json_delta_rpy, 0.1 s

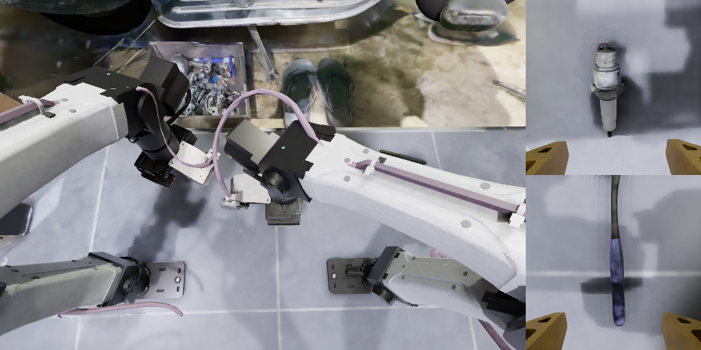R 157 -52 53, -2 -2 -100, 100 -1 -2, 60. L 236 168 56, -2 2 -100, -91 41 3, 59. Camera 61 -3 568, 28 -2 -96, -2 -100 2

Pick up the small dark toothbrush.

{"right": {"grip": 0.63}}
